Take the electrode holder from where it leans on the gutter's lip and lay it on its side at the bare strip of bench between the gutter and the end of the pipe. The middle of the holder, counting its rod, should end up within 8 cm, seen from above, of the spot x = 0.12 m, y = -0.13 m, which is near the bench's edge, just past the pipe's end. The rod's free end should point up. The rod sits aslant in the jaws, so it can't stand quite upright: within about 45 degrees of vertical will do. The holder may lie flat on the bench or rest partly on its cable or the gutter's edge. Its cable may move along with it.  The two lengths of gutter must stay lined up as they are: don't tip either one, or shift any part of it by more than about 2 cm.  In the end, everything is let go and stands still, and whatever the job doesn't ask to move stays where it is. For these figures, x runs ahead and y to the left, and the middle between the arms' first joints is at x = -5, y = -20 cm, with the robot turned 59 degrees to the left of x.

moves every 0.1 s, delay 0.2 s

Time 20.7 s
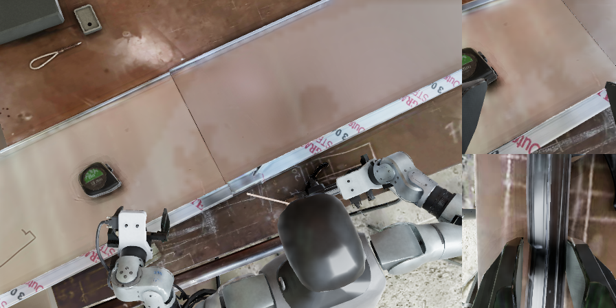C578 R568841308462592496463489592026e616784276 L457798286507559580600496494082e474799228

R509505503501503497490
R509505502500504497490
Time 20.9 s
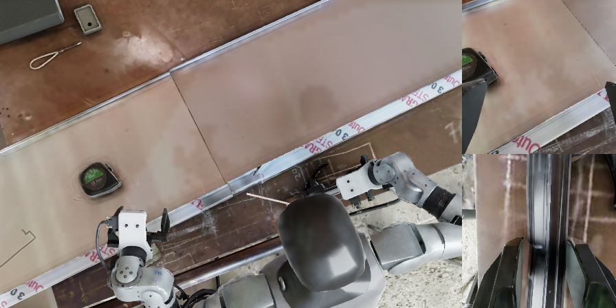C578 R568841308462592496463488592026e616784276 L457798286507559580600496494082e474799228

R509505503501504497490
R509505503501504497490
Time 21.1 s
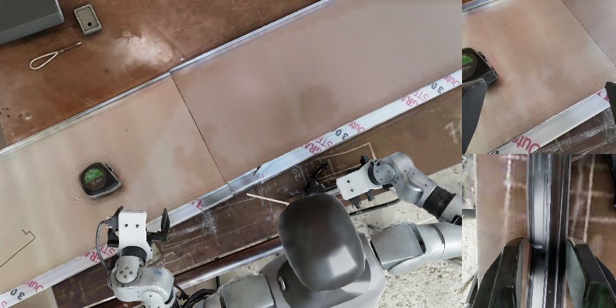C578 R568841308462592496463488592026e616784276 L457798286507559580600496494082e474799228

R509505503501504496490
R509505502500504497490
R509505502500504497490
R509505503501504497521
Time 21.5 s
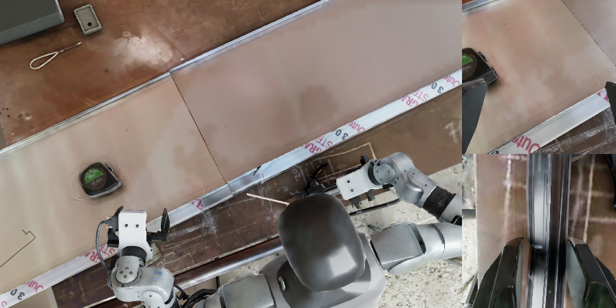C578 R568841308462592496463488592026e616784276 L457798286507559580600496494082e474799228

R509505503501504497521
R509506503501504496517
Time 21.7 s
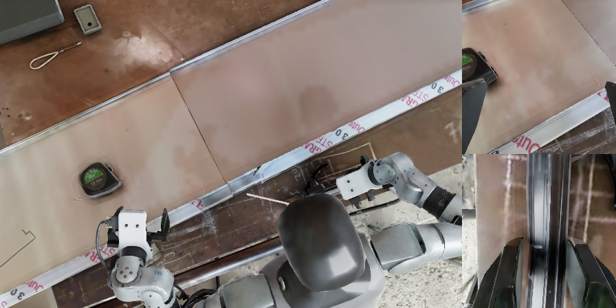C578 R568841308462592496463488592028e616784276 L457798286507559580600496494082e474799228

R509506501500504496500
R509506501500504496500
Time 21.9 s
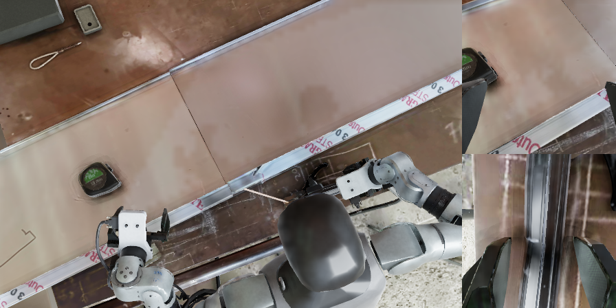C578 R567841308462592497463488592045e616784276 L457798286507559580600496494082e474799228

R510506501500503496500
R510506501500503496500
